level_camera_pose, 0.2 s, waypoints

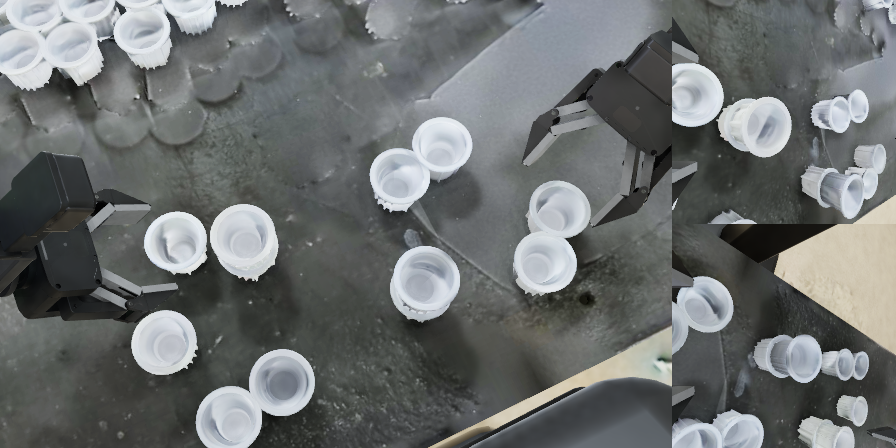R 207 652 247, -52 69 -50, -69 0 73, 73. L -165 666 190, 65 71 26, 37 0 -93, 73. Camera 753, 0 95 31, 100 0 0
R552663312448569450431500573073 L459666298565571526537500407073

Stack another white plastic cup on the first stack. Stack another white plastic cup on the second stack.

R554664313448568449431501572072 L458666299565572525536500407072
